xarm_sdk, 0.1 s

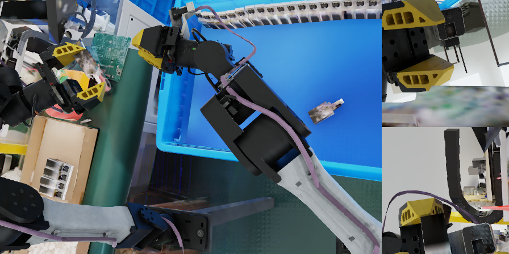R 386 246 318, 14 94 31, -12 33 -94, 43. L 330 327 376, 57 -69 -45, 82 51 25, 81. Camera 147 -192 882, 11 48 -87, 6 -88 -47
right.set_servo_cartesian([386.2, 246.3, 317.5, -71.7, 9.3, -5.5])
right.set_gripper_position(384)
left.set_servo_cartesian([329.8, 326.6, 376.1, 150.8, 59.0, 96.3])
left.set_gripper_position(728)

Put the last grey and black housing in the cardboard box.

right.set_servo_cartesian([386.7, 244.1, 321.0, -71.3, 8.9, -5.7])
left.set_servo_cartesian([325.5, 331.4, 373.9, 148.4, 57.7, 95.2])
left.set_gripper_position(595)
